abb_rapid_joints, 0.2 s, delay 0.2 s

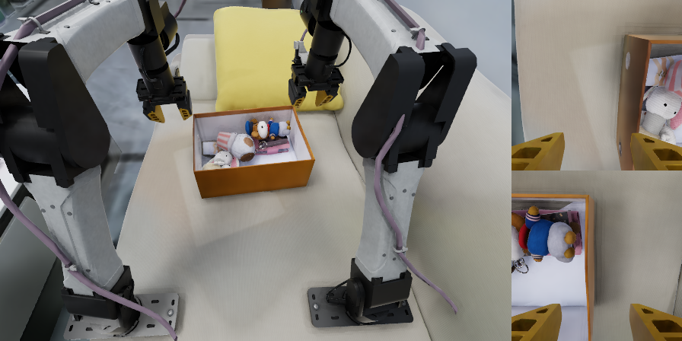R joints 8 124 129 -89 0 2, 424 -164 177, 9 2 -100, 13 -99 -1, 44. L joints -9 118 114 -84 1 -16, 400 166 158, 4 -2 -100, 12 -99 2, 44. Camera -51 -7 556, 58 -4 -81, -4 -100 2
T_ROB_R: MoveAbsJ [8.4,124.2,128.5,-89.4,-0.3,1.6], vmax, fine, tool0;
T_ROB_R: g_MoveTo 44.5;
T_ROB_L: MoveAbsJ [-8.8,118.3,114.2,-83.5,1.1,-15.7], vmax, fine, tool0;
T_ROB_L: g_MoveTo 44.2;

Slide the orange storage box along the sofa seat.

T_ROB_R: MoveAbsJ [9.6,128.9,133.2,-90.3,0.7,2.7], vmax, fine, tool0;
T_ROB_R: g_MoveTo 41.8;
T_ROB_L: MoveAbsJ [-12.5,121.1,118.6,-84.7,-0.7,-19.7], vmax, fine, tool0;
T_ROB_L: g_MoveTo 43.6;
